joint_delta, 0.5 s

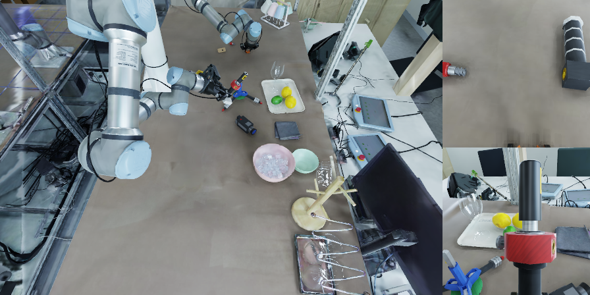R joints 17 -95 123 -39 58 54, 423 -259 226, 75 34 -57, 34 -93 -11, 27. L joints -45 -121 -79 -75 -101 -142, 550 471 17, -8 57 -82, 99 14 0, 33. Camera 439 -1150 1009, -3 58 -82, 100 6 0

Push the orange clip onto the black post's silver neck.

R500500500500500500473 L489509417554505537467
